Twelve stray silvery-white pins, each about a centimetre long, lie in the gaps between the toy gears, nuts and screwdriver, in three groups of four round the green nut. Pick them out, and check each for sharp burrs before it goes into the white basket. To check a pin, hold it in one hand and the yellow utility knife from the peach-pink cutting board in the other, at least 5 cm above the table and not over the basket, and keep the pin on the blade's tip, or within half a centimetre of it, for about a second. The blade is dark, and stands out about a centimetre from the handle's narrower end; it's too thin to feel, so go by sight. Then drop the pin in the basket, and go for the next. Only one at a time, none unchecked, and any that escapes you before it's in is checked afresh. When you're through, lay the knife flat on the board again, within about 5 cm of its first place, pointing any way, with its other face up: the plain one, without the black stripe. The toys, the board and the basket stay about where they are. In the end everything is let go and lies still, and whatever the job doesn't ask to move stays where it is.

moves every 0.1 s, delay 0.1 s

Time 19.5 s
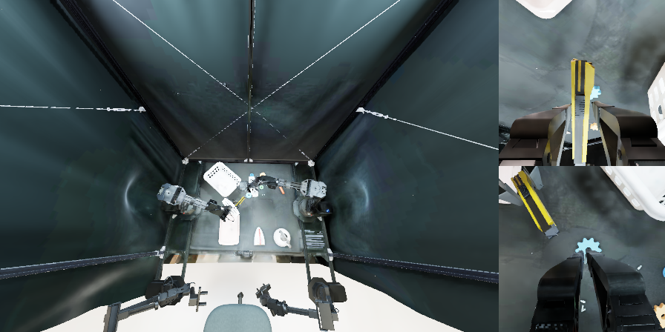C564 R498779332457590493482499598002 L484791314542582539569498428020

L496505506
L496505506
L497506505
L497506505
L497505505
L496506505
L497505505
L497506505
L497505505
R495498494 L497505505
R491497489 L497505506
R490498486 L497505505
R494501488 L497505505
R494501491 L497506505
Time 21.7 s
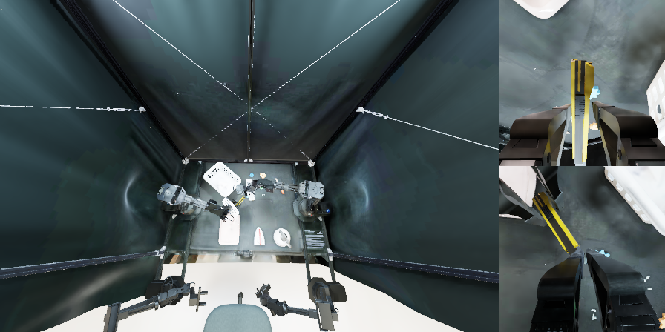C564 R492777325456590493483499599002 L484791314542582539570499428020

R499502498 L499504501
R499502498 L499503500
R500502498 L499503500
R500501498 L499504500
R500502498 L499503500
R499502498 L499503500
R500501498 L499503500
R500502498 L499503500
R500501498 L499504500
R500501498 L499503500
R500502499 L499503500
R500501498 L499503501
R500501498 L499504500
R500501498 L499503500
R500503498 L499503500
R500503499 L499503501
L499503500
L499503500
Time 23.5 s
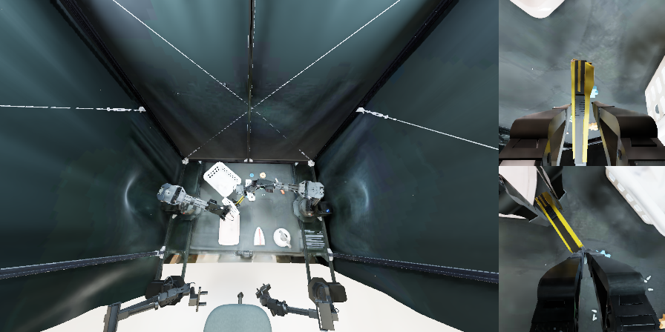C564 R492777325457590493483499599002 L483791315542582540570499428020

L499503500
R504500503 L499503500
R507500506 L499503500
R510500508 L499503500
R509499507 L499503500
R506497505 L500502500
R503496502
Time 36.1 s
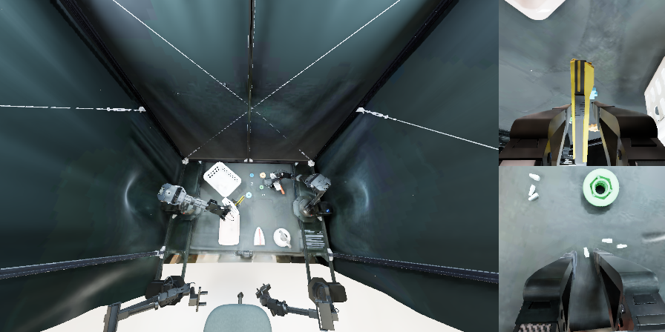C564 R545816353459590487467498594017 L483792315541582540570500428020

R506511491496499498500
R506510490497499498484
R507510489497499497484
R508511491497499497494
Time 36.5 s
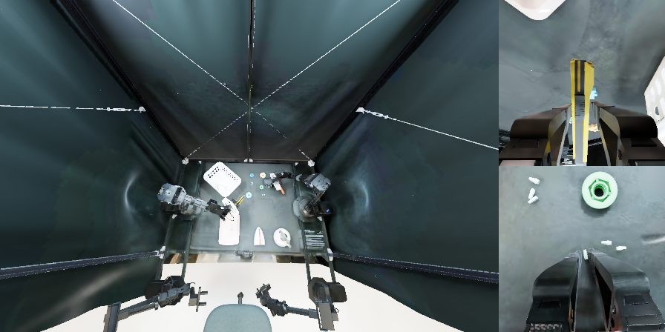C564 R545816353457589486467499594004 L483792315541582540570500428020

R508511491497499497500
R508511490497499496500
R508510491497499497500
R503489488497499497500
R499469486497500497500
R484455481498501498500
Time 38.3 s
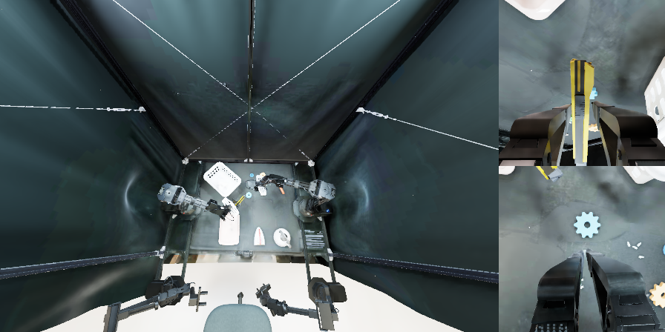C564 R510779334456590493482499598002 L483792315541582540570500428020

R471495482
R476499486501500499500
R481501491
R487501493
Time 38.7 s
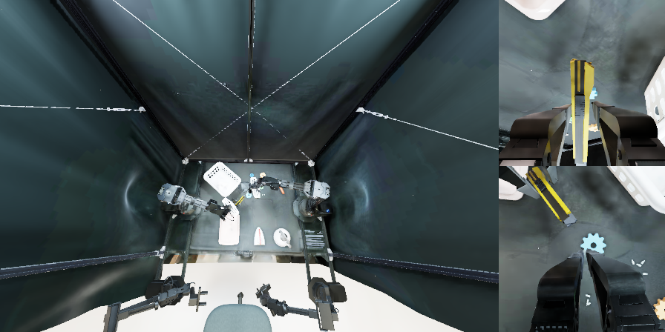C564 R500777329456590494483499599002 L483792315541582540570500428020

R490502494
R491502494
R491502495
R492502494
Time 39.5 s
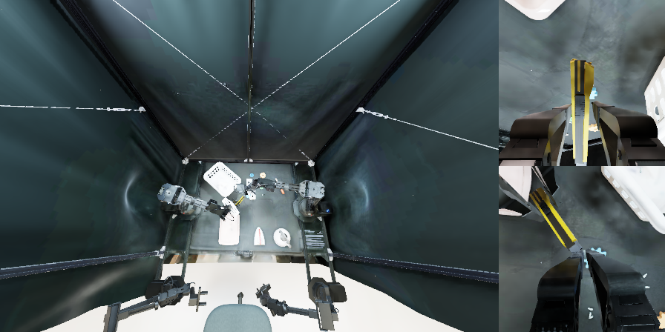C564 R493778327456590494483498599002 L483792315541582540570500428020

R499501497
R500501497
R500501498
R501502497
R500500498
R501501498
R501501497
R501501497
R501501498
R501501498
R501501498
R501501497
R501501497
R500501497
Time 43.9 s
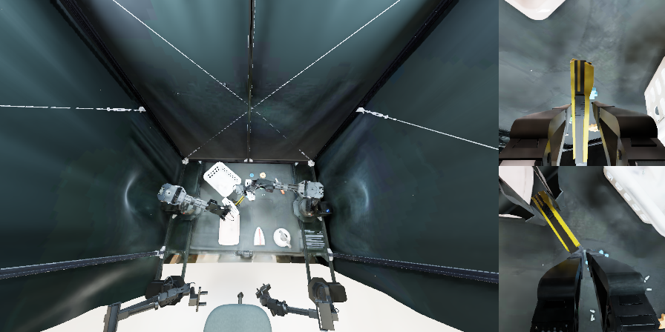C564 R492778326457590494484499599002 L483792315541582540570500428020

R479492523500507504500
R476497525500508504500
R471501525500508504500
R467504526500508504500
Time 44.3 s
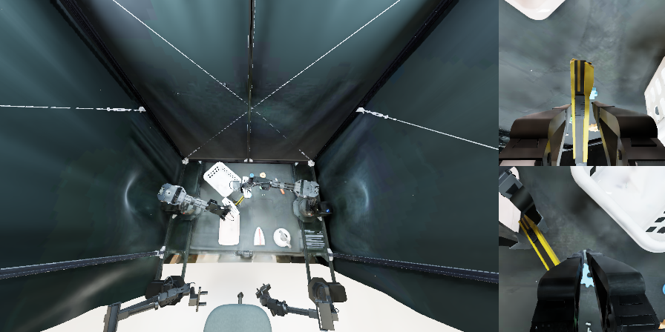C564 R484777331453588497491499600002 L483792315541582540570500428020

R466504528501508505500
R466503530501509505500
R466503530501509505500
R466503530501508505500
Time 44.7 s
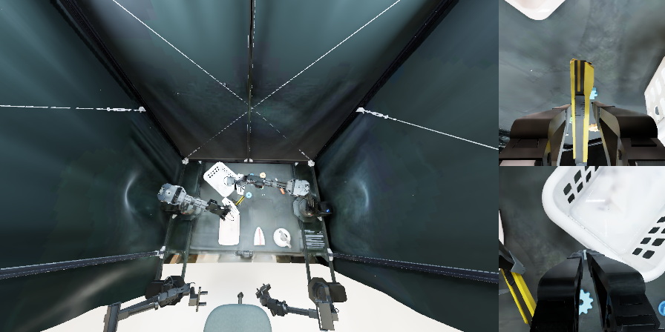C564 R472780339450586501501499600002 L483792315541582540570500428020

R467504530501508505500
R468504530501508505500
R471509530500506504500
R472512528500504503500
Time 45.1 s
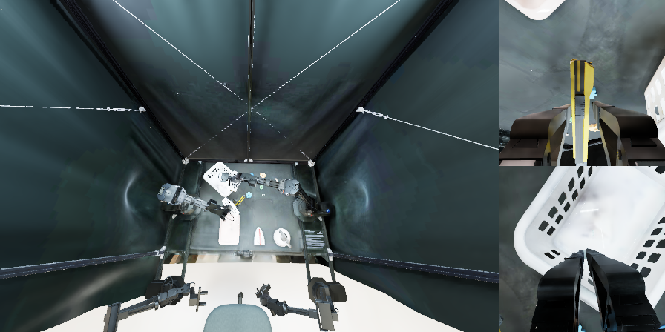C564 R460784347446584506509499600002 L483792315541582540570500428020

R474514527500504503500
R484506519501503502516
R494497511501502502516
R498491507501501502511
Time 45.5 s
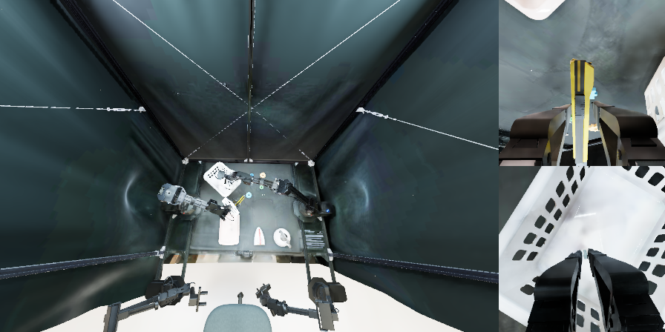C564 R452791354445583508513499599010 L483792315541582540570500428020

R499491505
R500491506
R500490505
R500491505
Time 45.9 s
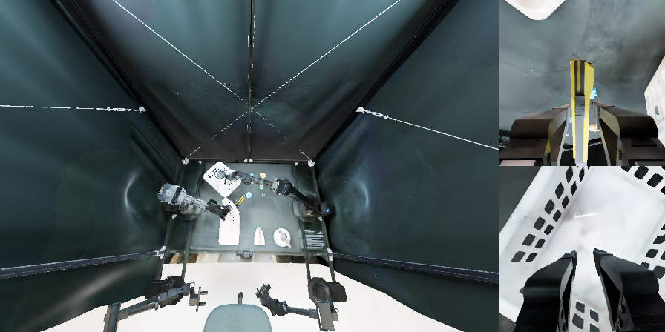C564 R452790354445583508513499599016 L483792315541582540570500428020

R517477506500502500500
R534464505500502498500
R543457507500503499500
R544461507500503499500
R541472506
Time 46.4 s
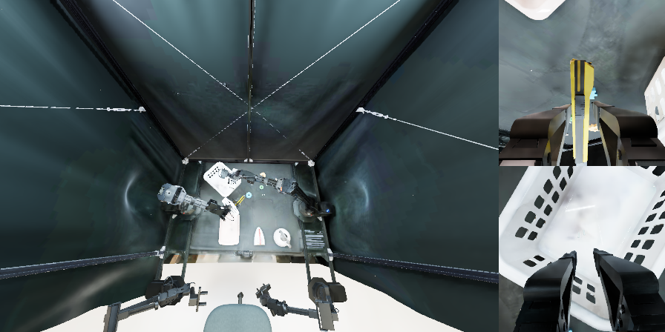C564 R462785354449586508515500599016 L483792315541582540570500428020

R541479505501502499500
R542484504501501499500
R544487504501501499500
R545491505500502499500
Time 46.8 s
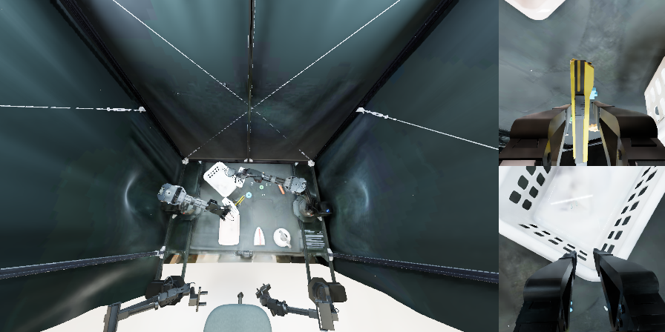C564 R476781354452588508516500599016 L483792315541582540570500428020

R544492505500502499500
R545494505
R544499503500502499500
R544503503500502498500
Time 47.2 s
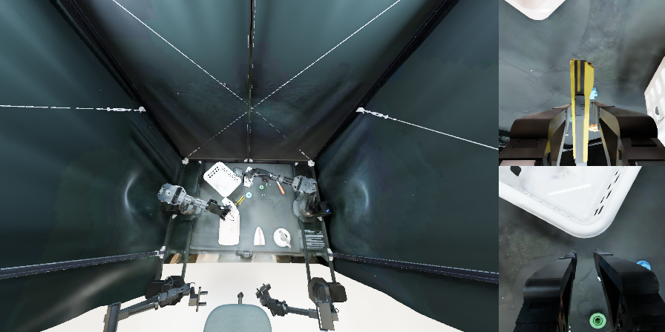C564 R491782355455589508518500598016 L483792315541582540570500428020

R543506503500502498500
R543509504500502498500
R542511503500502498500
R543512503500502498500
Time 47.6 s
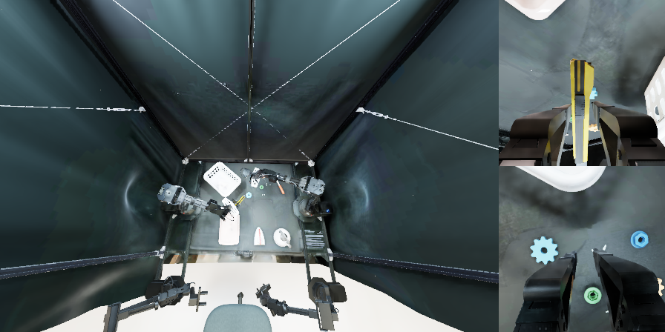C564 R505785355458591508520500598016 L483792315541582540570500428020

R542512502500502498500
R543513502500502497500
R543514502500501497500
R543515502500501497500
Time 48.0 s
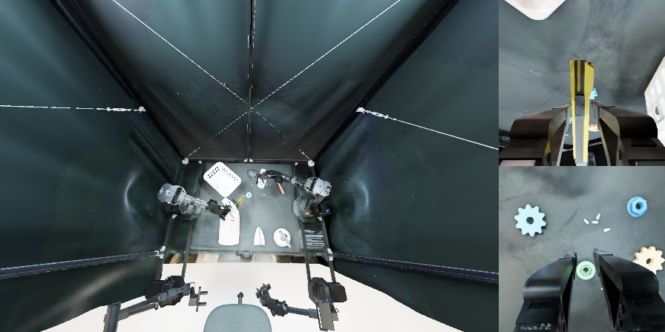C564 R518790355462592509521500598016 L483792315541582540570500428020

R543515502499502498500
R543516501499502498500
R543516500499502497500
R543517500500502497500
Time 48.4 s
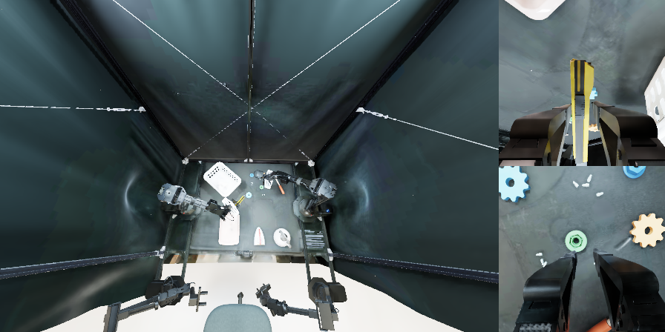C564 R532796355465593508522500597016 L483792315541582540570500428020

R543517499499502497500
R541520500499502497500
R536520500499502497500
R531520499499502497500
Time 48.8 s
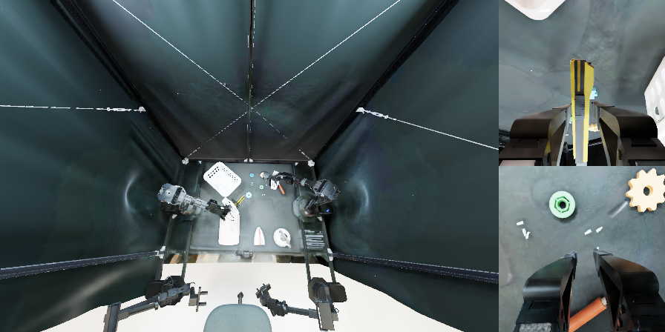C564 R545802356468594509524499597016 L483792315541582540570500428020

R523515499
R514515500500501500500
R509516501
R506517500500501501500
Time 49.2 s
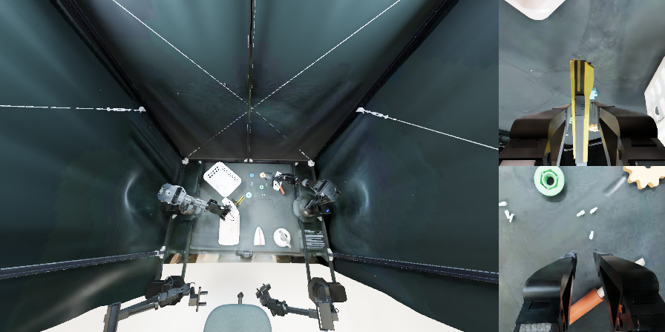C564 R551806356469595510525498597016 L483792315541582540570500428020

R506516499
R507516499499501501500
R507515499
R507515499
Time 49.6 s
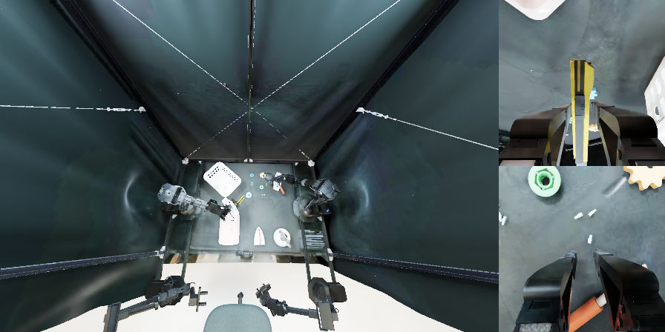C564 R551810357466593511525498597016 L483792315541582540570500428020

R507514498499501500500
R506511498
R507509498
R507507497
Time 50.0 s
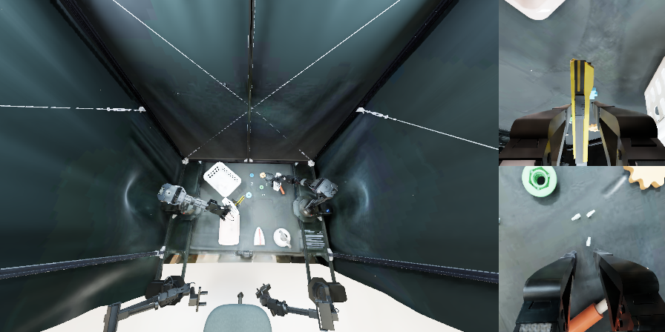C564 R550812358465593511525498597016 L483792315541582540570500428020

R507506497
R507506497
R507506497
R507506497
R508506497
R508506497
R508506497
R507506497
R507506497
R507506497
R507505497
R504509499499500501500
R502514501499501503500
R502516502499502503500
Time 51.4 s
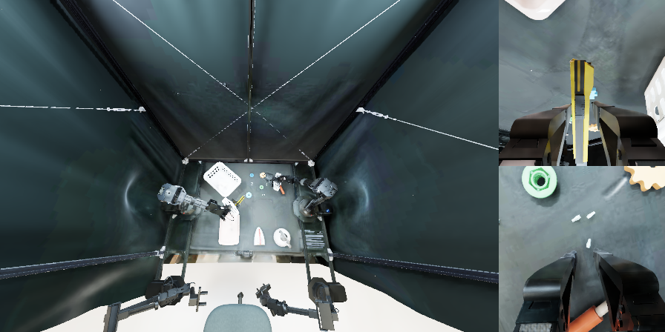C564 R550813358463592511524498597016 L483792315541582540570500428020

R502515501499502503500
R504513499498502502500
R506512498498503500500
R507510497498502499500
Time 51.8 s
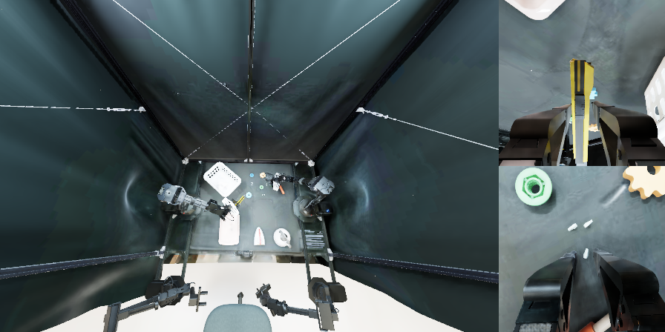C564 R548816360458590512525499597016 L483792315541582540570500428020

R507510496
R508510495498500498484
R509510495498500497484
R510508493498500497495
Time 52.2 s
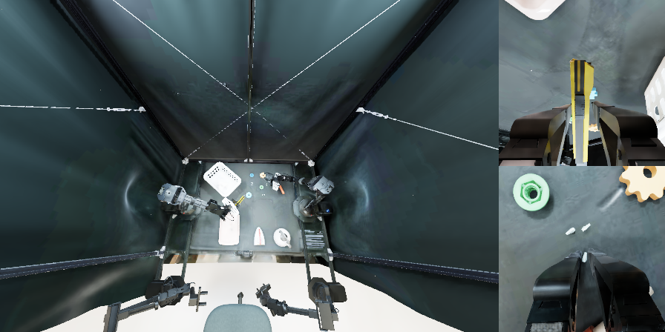C564 R547816360457589513526499597004 L483792315541582540570500428020

R511508493498501497500
R509508494498501498500
R510508493498500498500
R504486490498498498500
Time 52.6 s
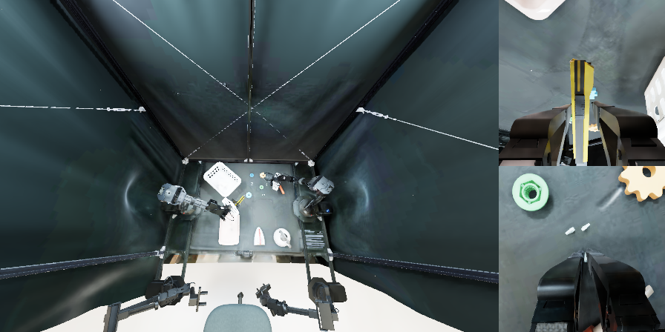C564 R547816360457589513527499596002 L483792315541582540570500428020

R499465487498497497500
R483454480499491498500
R468452476501486499500
R461454473502485500500
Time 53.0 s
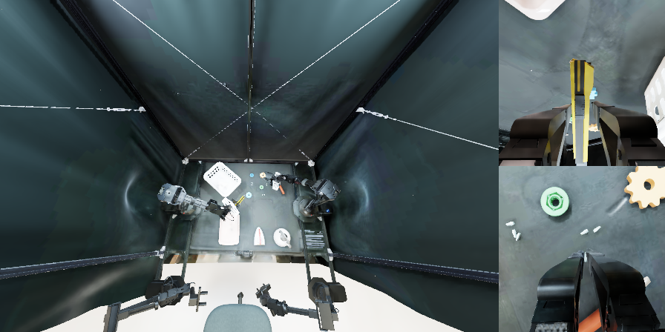C564 R544804356458590509523501597002 L483792315541582540570500428020

R459455472502485500500
R457457472501485500500
R456460471501486500500
R459470474501488500500
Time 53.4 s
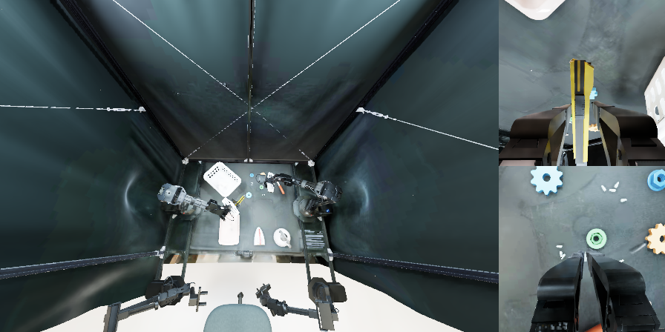C564 R529789345457590503506500600002 L483792315541582540570500428020

R463481476500490500500
R467488479500492500500
R476492486500494500500
R475493485500494500500
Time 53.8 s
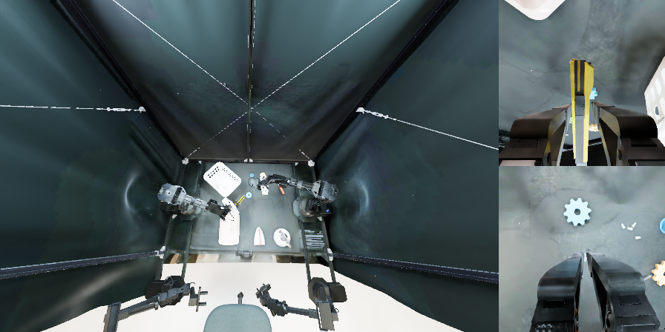C564 R516781337456590498493499600002 L483792315541582540570500428020

R471491483500494500500
R468489481500493500500
R477492485500494500500
R480497489500497500500
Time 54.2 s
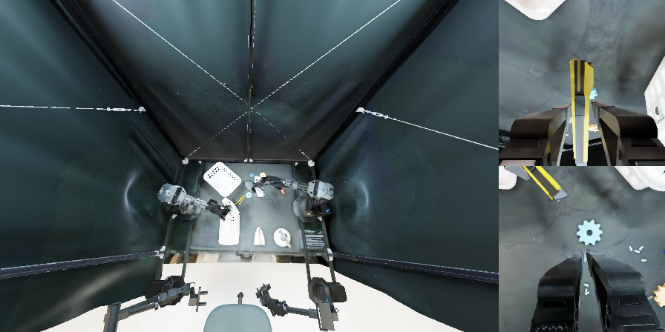C564 R506778331456590495486499599002 L483792315541582540570500428020

R479498493500499500500
R479499491
R485499493
R487501495
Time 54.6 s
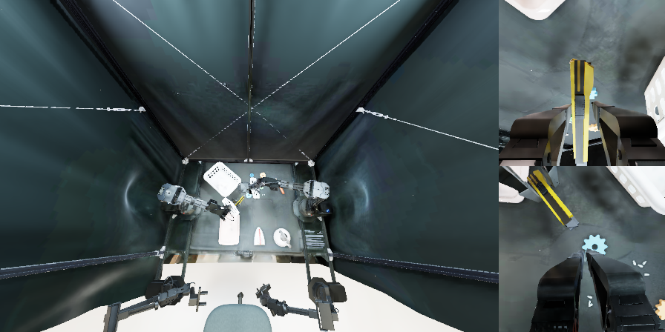C564 R499777328457590494484499599002 L483792315541582540570500428020

R489500497
R489501496
R490500497
R491500497
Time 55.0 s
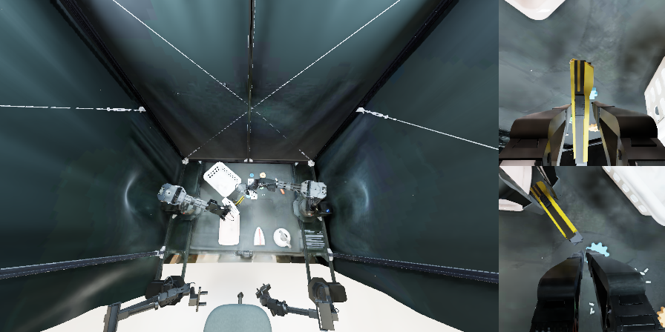C564 R496777327457590494484499599002 L483792315541582540570500428020

R491499497
R492500497
R494499498
R497500499
